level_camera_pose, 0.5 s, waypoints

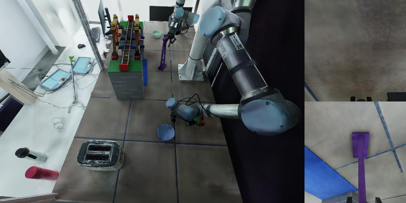R 162 782 1247, -33 76 -55, 86 0 -51, 37. L 328 932 448, 64 76 -6, 10 -1 99, 19. Camera 1019, 1 82 57, 100 -1 0
R541695562467576445586500449037 L582733362564576494510499599019

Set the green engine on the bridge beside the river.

R541695562467577445586500449037 L546722399543590509504488599000
